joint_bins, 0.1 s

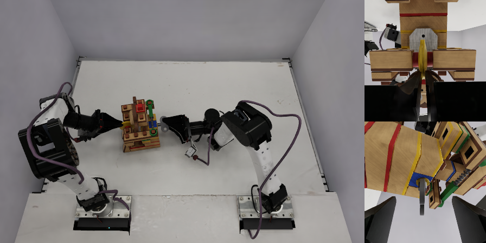R joints 34 132 48 83 -64 -108, 308 77 117, -16 99 0, -35 -6 94, 85. L joints 23 95 63 -71 49 -67, 272 257 162, 13 -75 -64, 99 17 0, 7. Camera -167 21 965, 49 -1 -87, 0 -100 1

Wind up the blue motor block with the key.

128 128 128 128 128 128 237 128 128 128 128 128 128 0
